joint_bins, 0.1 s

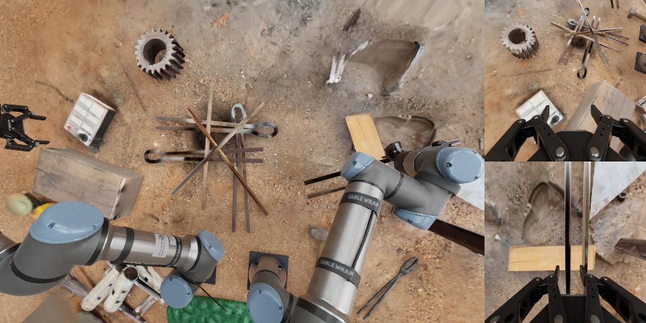R joints -116 -113 -98 -59 90 43, 480 -537 121, 0 0 -100, -94 -35 0, 46. L joints -32 -130 -40 -116 79 127, 519 628 311, 1 -35 -94, -93 -36 12, 87. Camera 464 -166 956, -1 16 -99, 6 -98 -16

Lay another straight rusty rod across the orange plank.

137 129 127 127 129 133 135 128 128 128 128 128 128 254
